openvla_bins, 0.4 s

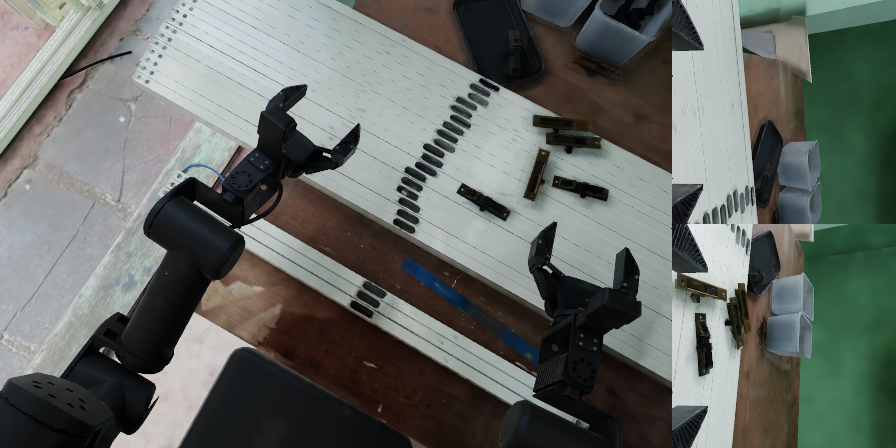R 401 10 805, 35 -81 47, 93 35 -8, 108. L 3 -204 867, 59 -67 45, 78 61 -13, 108. Camera 934, 0 -24 -97

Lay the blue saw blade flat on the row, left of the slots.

136 142 127 108 129 104 145 146 152 127 125 117 156 148
